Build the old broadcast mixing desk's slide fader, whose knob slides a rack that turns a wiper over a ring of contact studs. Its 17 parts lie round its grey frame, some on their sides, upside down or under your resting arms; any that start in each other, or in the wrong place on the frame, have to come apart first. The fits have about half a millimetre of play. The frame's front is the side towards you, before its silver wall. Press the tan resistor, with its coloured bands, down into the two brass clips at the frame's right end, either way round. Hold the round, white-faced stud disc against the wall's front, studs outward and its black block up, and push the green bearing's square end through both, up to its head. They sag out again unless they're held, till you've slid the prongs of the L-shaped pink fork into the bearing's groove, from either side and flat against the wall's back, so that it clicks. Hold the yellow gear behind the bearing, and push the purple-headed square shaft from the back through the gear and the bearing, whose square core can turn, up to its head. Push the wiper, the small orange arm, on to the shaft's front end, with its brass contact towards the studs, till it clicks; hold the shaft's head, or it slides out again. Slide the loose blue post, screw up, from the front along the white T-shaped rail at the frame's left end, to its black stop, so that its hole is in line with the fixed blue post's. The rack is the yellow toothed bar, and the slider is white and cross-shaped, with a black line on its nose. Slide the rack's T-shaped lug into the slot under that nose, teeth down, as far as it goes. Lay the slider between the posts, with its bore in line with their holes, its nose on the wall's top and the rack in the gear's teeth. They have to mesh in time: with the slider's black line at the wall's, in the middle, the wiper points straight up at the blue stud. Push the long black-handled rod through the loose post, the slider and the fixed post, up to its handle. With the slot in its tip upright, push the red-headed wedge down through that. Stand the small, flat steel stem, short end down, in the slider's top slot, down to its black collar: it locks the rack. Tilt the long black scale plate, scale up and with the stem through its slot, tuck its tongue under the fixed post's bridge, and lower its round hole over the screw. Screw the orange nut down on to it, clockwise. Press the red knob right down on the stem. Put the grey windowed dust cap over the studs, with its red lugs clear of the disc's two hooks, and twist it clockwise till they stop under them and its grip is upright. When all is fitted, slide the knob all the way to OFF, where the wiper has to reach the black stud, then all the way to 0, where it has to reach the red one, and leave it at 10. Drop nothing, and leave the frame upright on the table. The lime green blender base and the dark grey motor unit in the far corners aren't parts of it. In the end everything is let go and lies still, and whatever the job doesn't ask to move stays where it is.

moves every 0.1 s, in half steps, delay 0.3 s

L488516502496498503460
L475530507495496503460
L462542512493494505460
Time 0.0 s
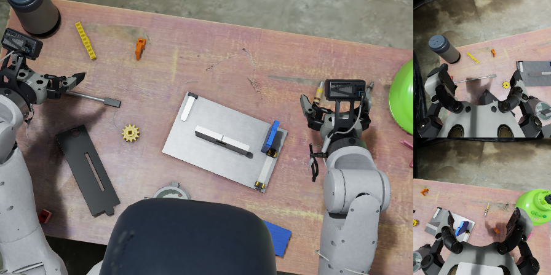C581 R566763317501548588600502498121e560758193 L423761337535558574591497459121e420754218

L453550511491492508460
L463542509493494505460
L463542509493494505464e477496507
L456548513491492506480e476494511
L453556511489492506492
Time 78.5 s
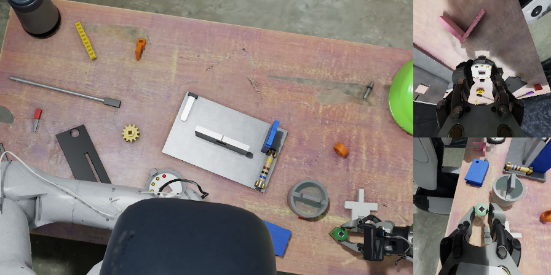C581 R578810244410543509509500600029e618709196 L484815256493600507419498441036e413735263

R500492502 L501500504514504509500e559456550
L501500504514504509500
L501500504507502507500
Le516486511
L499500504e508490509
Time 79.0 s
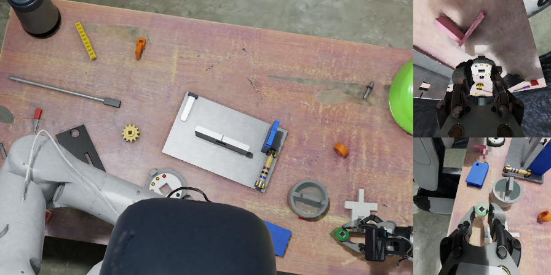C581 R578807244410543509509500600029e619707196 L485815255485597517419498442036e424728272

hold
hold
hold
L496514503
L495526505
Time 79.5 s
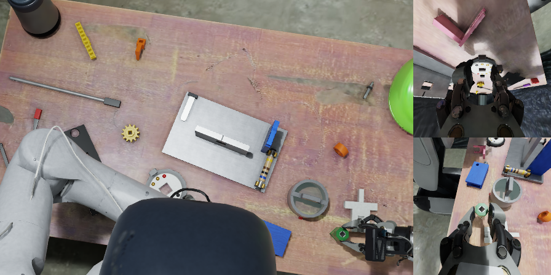C581 R578807244410543509510500600029e619707196 L485815255484597518419498442036e428725275

L493522505e517482513
L495520503e524474520
L496516511
L495516507
L497514505e520484510
L498512500e525478513
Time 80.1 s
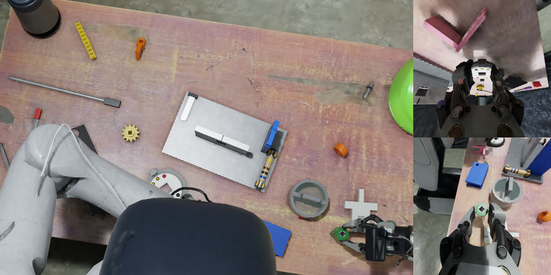C581 R578807244410543509510500600029e619707196 L484821256484597518419497441036e431723276

L498508509
L497510505
L496512503
L498510500e522484508
L500506498e520484508
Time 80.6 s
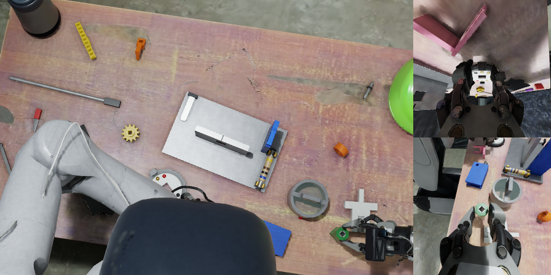C581 R578807244410543509510500600029e619707196 L484823257484597518419498441036e434720278

L499500506
L498500502502500500465
L498500502502500500465
L498500500500502500478
L498500500500502500483
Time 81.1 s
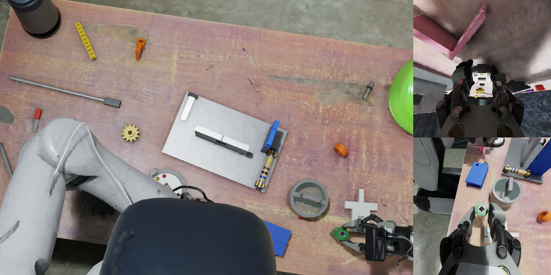C581 R578807244410543509510500600029e619707196 L484825257484597518419498441023e437718279

L498500502500500502483
L498500502500500502483
hold
hold
hold
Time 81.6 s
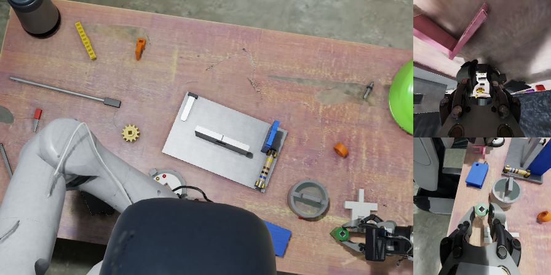C581 R578807244410543509510500600029e619707196 L484825257484597518419498442018e436718279

hold
L500478502
L500456502500498498490
L513444516493490487490
L518444531490480482490e461442528
L521444545488474478490e452442526
L524444548487474476490
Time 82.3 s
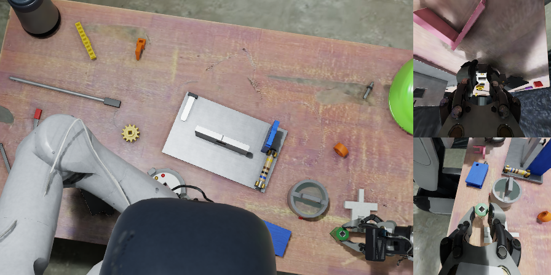C581 R578807244410543509510500600029e619707196 L484820257485597517420498440018e434715280

L522446549487472476490
L525446544487474476490
L523446544487474476490
L523446544487474476490
L523446544487474476490
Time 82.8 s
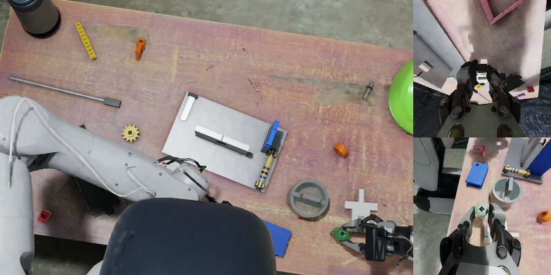C581 R578807244410543509510500600029e619707196 L489806267502600502436503423018e421704284

L525446544487474476490
L523448546487472476490e450498483
L523450546487472476490e453504481
L523456542485472474490
L523458542485474474490
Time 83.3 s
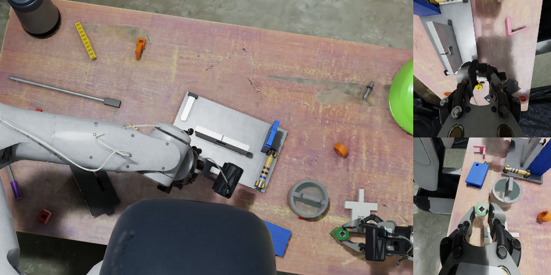C581 R578807244410543509510500600029e619707196 L496793278524597493457504410017e407699283

R493482507504502497490 L521460545485474476490
R487464515507504495490 L523460542485474476490
R483448518511504494490 L520464537488476478490
R480442520513504491490 L517468533488478482490
R481446518511504492490 L514474528491482485490
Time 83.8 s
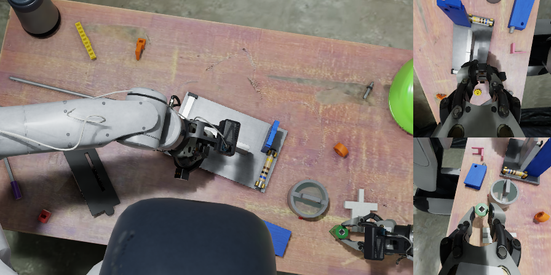C581 R576803247411544512512497599029e620703194 L503780290549586489483497402017e398699279

R476450523515504491490 L514476530493482485490
R472452532518506488490 L516476529491482484490
R468450533518506490490 L516476527491482484490
R463464540522508488490 L516474531488480482490e491520487
R458476547526510485490 L517474535488478480490e491524487
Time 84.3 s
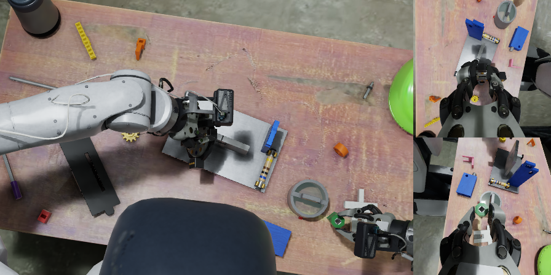C581 R571790254416549523516483597029e621690191 L507773298563577491499489401017e395701276

R463482532518506490490 L514480528491482484490
R461486532516506491490 L513482526491482484490
R458488545524510485490 L519480533488478480490
R461488532519506492490 L514486528491484485490
R459490530517506493490 L513488526491484485490
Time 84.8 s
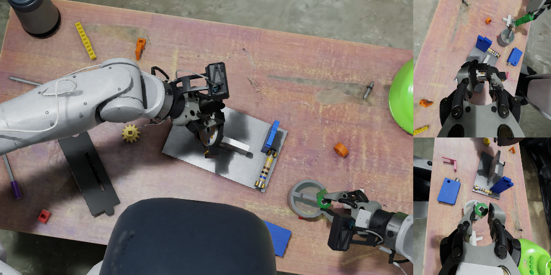C581 R563783266425553539520462590029e621684189 L511767306575566496513479403017e393704274

R456492547524510485490 L520484531488480480490
R456488533519506492490 L515490526491484485490
R456488533519506492490 L513490526491484485490
R456490545524510487490 L519486533488478480490
R456486533517506495490 L513492526491482485490
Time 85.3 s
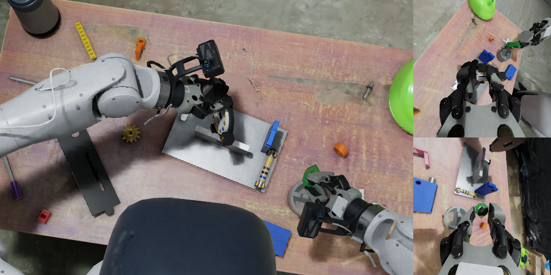C581 R553780277434551555522443579029e621688190 L514764315584555503525467409017e393708273

R456488533517506493490 L515492524491484485490
R456488547524510487490 L521488533488480480490
R454486536519506494490 L515492526491484485490e511528492
R454488536519506492490 L515492526491484485490e510530490
R454488546524510487490 L519488533488478480490
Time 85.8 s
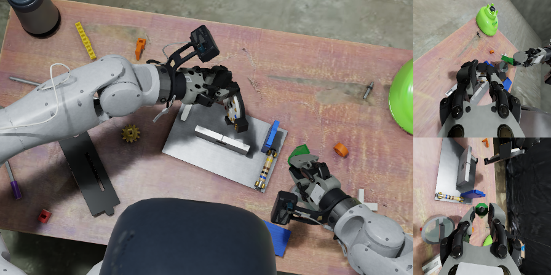C581 R546776288446546570519426564029e621698194 L518761323590542514534454418017e395712272

R454488534517506495490 L513492526491484484490
R454490536517506495490 L515492524491484485490
R457490549524510487490 L519486533488478480490
R456490535519506492490e465572517 L517488523491484484490
R456490535519506492490e459570518 L513494526491484485490
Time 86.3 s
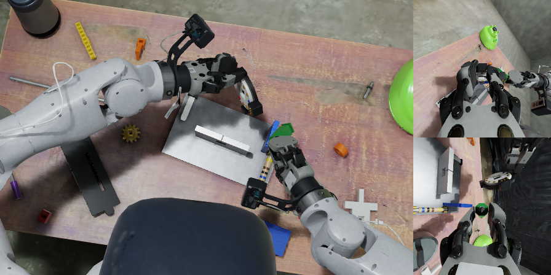C581 R537773298455538581515414548029e616715199 L521759331591532525540443428017e398718270

R456492545522512489490 L517488535488480482490
R458494533517508495490 L515490524491484485490
R456490535517506493490 L510490520493484485490
R461490542520510488490 L509492523491482484490
R458490537519508492490 L508492521491486485490
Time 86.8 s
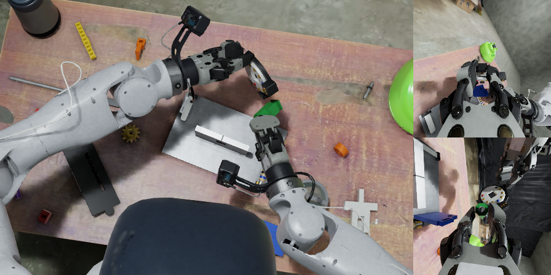C581 R528769308464526590509405531029e607730205 L524757338590522536541432440017e402723269

R463494528515506493490 L499494504494492491490
R472496526511504494490 L491494494e491512485
R476496521509504496490 L490496490
R483496518509504496490 L491496494
R482498512507502496490 L493496495
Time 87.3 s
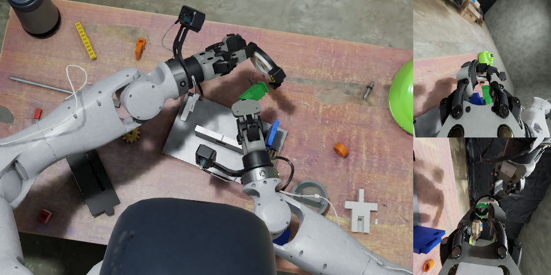C581 R519766317473514595501401515029e596741212 L524756341588516545540424449017e404726267

R489498508 L495496497
R489498508504502499490 L500494498
R490498510505502497490 L500496500
R487498509505502497490 L500496500
R489498508504502497490 L500496500
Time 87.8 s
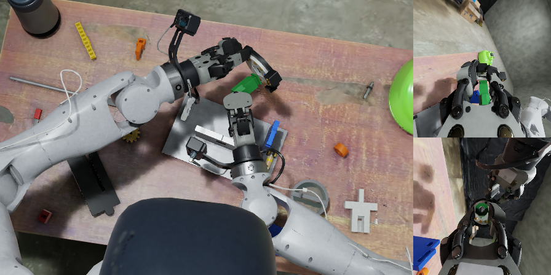C581 R517765320475509597498400508029e591744215 L523756340588516545540424449017e402727266

R491498506 L500494500
R496498503 L500494500
L500496500
L500496502
L500496502
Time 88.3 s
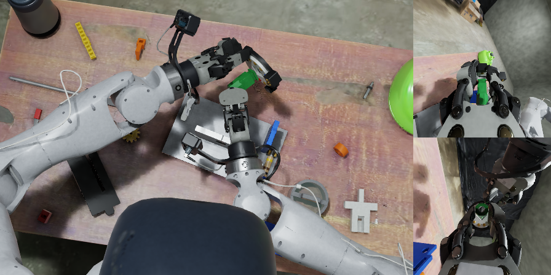C581 R515764322476507597496400506029e589745217 L522756340588516545540424449017e402727266

L500496500
L500496500
L502496500
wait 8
L498502500498504500490
L498504502495508503490
L497502505493508504490
L497496505494506501490
L499496504
L499496504
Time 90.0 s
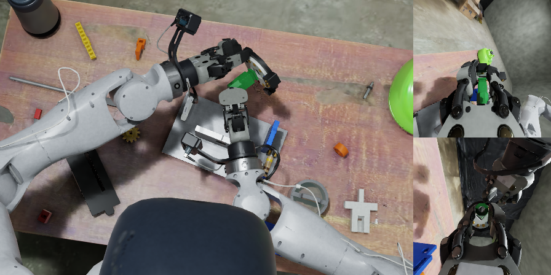C581 R515764322477507597496400506029e588745217 L522756340589519541539423450017e402726266

hold
hold
hold
hold
hold
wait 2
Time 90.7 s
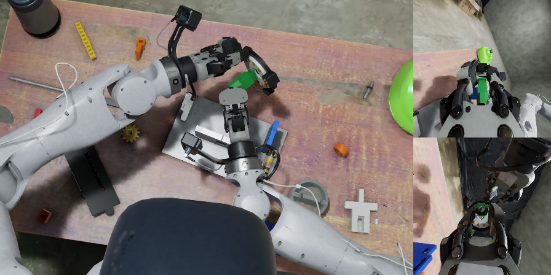C581 R515764322477507597496400506029e588745217 L522756340590519540539422451017e402726267

hold
L498502500
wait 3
L496500499
L493500497
L495500495
L495502495498500498490
L497502496
L498504498
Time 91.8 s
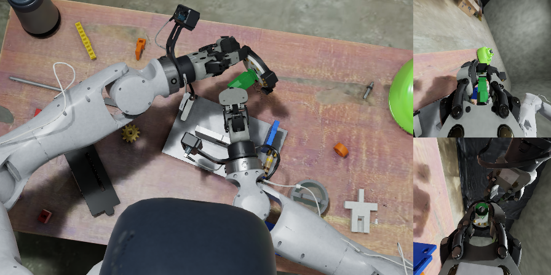C581 R515764322477507597496400506029e588745217 L521756340590519540538422450017e401725267

hold
L500504498
L499504496
L499502496
L501500496500500502490
L502500498503500504490
L502498498
hold
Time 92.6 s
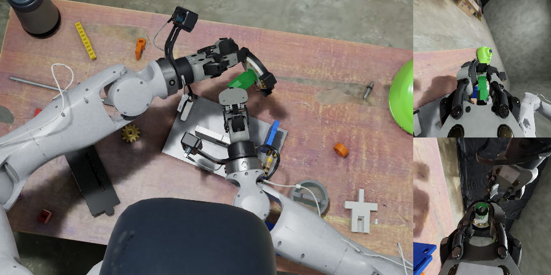C581 R515764322477507597496400506029e588745217 L521756339590519539538421451017e401725266

L500498498
hold
L500500498
L498500500498500498490
hold
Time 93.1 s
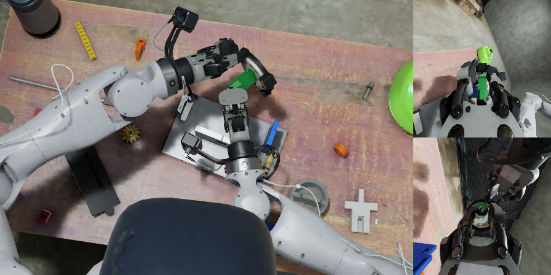C581 R515764322477506597496400506029e588745217 L521756339590520540539422450017e400725266

L498502500
L498502500498500498490
hold
L498502500
L500502498
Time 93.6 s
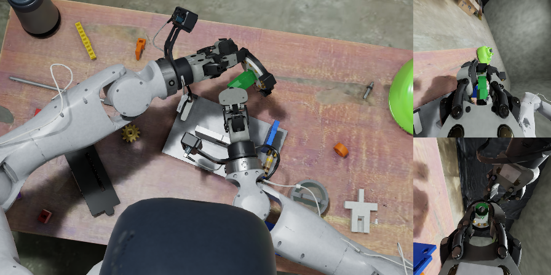C581 R515764322477506597496400506029e588745217 L520756339590520539538421452017e400725266

L500502498502500500490
L500500498
L497500496
L497500496
hold
hold
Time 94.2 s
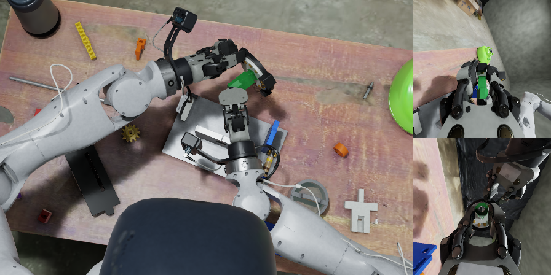C581 R515764322477507597496400506029e588745217 L520756339590519539538421451017e400725266

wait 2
L500500500498502502490
L500500500496504503490
L500498502496506503490
L500498502496506501490
L501498504
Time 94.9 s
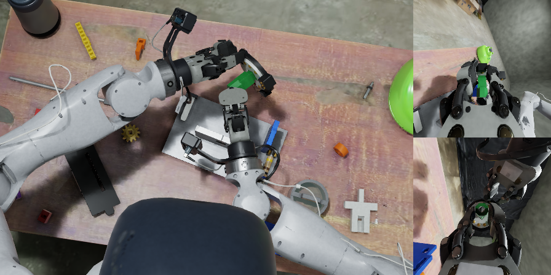C581 R515764322477507597496400506029e588745217 L520756338590520538538421452017e400725266

L501498504498500498490
L498500502495500497490
hold
L500500502
L500502502
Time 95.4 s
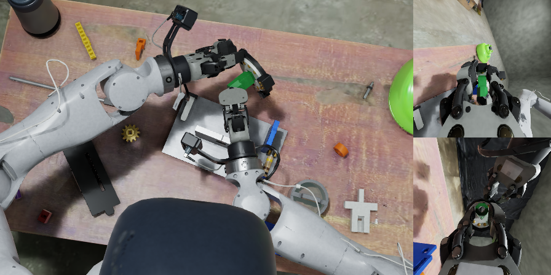C581 R515764322477507597496400506029e588745217 L520756339591521535537420453017e400724267

hold
L502500500502500502490
hold
L502500498503500504490
L502498498
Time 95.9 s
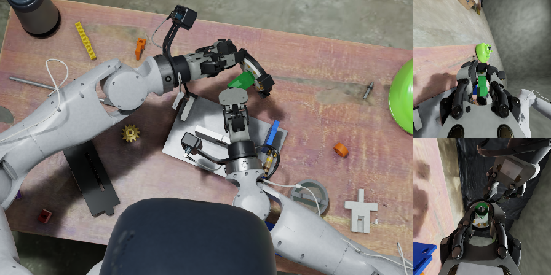C581 R515764322477507597496400506029e588745217 L520756339591521535536420453017e400724267

L502498498502500502490
L502498500503500504490
L502498500503500504490
L502496498
hold
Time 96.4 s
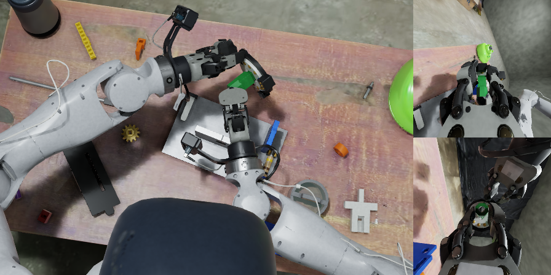C581 R515764322477507597496400506029e588745217 L520756338591522535538421452017e400724267

hold
L500498502
L500498502498502498490
L500500502497502496490
L500500502
L498502500
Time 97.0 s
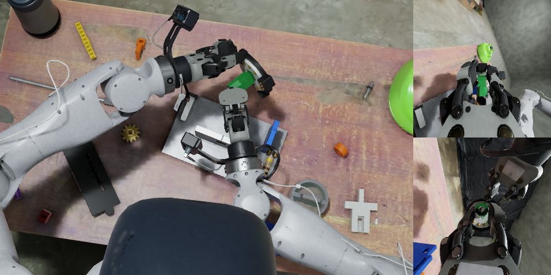C581 R515764322477507597496400506029e588745217 L520756338591523535539422451017e400724267

hold
hold
hold
hold
L493500495
